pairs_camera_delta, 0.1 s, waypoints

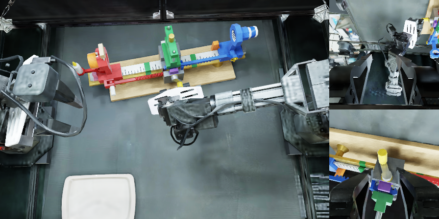R 41 -61 817, 12 -29 95, -95 24 19, 36. L -167 13 507, 66 28 70, 2 -93 36, 39. Camera 885, 0 -27 -96

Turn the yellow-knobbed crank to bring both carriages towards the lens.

R: position x=+7 y=+1 z=+10 rotation rx=+0.2 ry=+0.6 rz=+0.1 grip=-1 | L: position x=+11 y=+5 z=+12 rotation rx=+0.0 ry=-1.8 rz=+0.5 grip=+1
